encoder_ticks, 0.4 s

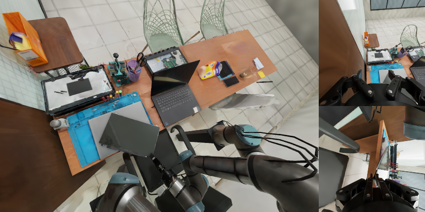R joints 176 -51 127 -195 -145 146, 123 116 33, 84 21 -51, 49 13 86, 13. L joints -47 -51 -108 -85 66 -136, 380 429 462, 56 -3 -83, -9 -100 -3, 88. Camera 268 168 716, 16 -32 -93, -44 -87 22
4048,1470,3493,-165,401,3714,13,1516,1467,817,1077,2802,500,88

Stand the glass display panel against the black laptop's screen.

4047,1470,3493,-170,401,3710,46,1516,1467,817,1077,2802,500,88
